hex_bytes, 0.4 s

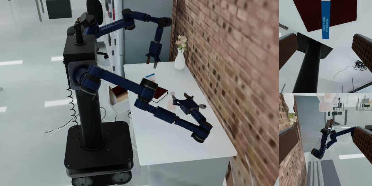R 246 931 1334, -32 7 94, -95 -1 -32, 74. L 85 920 1698, -21 97 -15, 61 0 -79, 74. Camera 1169, 0 56 83, 100 0 0

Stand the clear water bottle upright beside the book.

done
